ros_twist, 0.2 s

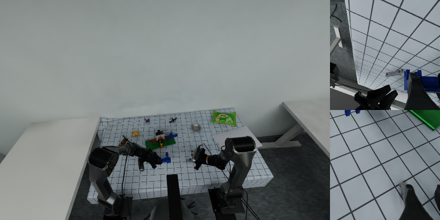R 237 -171 76, 43 56 -71, 85 -52 10, 27. L 216 55 98, -5 -64 -76, 93 24 -27, 24. Camera -113 7 984, 66 -1 -75, -5 -100 -3

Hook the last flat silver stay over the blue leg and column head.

right_twist: {linear: {x: -0.023, y: -0.040, z: -0.031}, angular: {x: 0.06, y: 0.12, z: 0.27}}
right_gripper: {position: 0.028}
left_twist: {linear: {x: 0.000, y: 0.000, z: 0.000}, angular: {x: 0.00, y: 0.00, z: 0.00}}
left_gripper: {position: 0.000}
